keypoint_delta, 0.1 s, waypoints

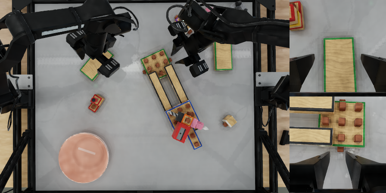R 106 665 144, -45 86 -23, -46 0 89, 27. L -196 663 118, -34 85 -40, -75 1 66, 79. Camera 716, -1 100 1, 100 1 0

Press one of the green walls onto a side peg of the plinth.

R500503501500500498498501507 L500505501493497500501498496
